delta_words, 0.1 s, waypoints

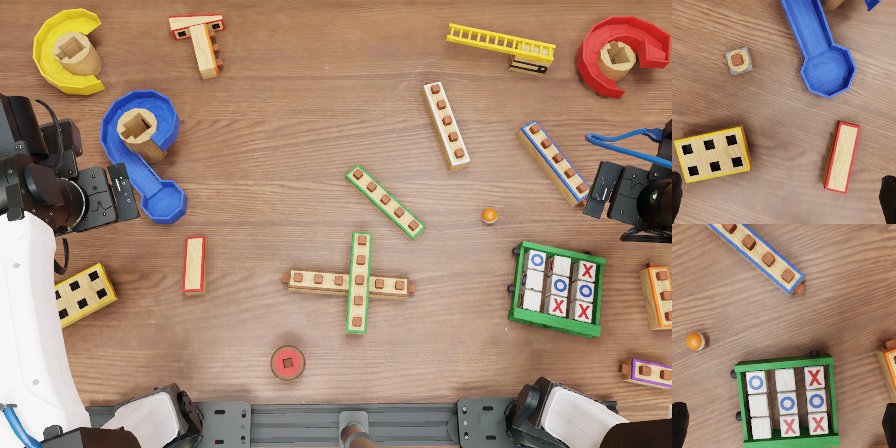R 393 689 250, 9 95 30, 95 1 -31, 93. L -304 689 242, -9 95 29, 95 0 30, 93. Camera 910, 2 95 31, 100 -2 0

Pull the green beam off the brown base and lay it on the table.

R left 19 down 15 away 8 tipaway 1 ccw 6 tipleft 2 L right 15 down 16 away 5 cw 3 tipright 1
